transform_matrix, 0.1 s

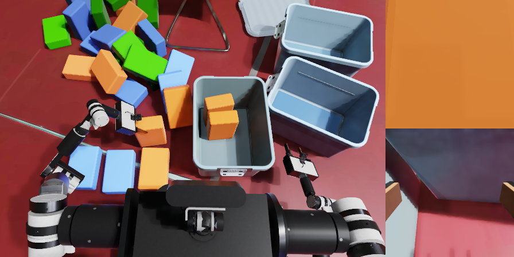R 404 -456 196, 93 3 -36, -10 -93 -35, 74. L 495 280 224, 9 -57 -82, -99 -17 1, 68. Camera -44 30 1406, 41 1 -91, 3 -100 0
right matrix: 0.344 -0.103 0.933 0.404 -0.364 -0.931 0.032 -0.456 0.866 -0.350 -0.358 0.196; gripper: 0.074
left matrix: 0.143 -0.986 0.091 0.495 -0.805 -0.169 -0.568 0.280 0.575 0.008 -0.818 0.224; gripper: 0.068

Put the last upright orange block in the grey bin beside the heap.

left matrix: 0.142 -0.985 0.096 0.496 -0.804 -0.171 -0.569 0.280 0.577 0.003 -0.816 0.278; gripper: 0.037
